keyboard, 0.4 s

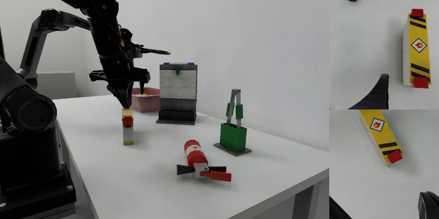R -94 102 531, 14 91 40, 95 0 -32, 0. L -121 102 728, 15 79 -59, -97 1 -23, 84. Camera 243, 0 22 97, 100 0 0

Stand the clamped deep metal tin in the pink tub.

L> s1
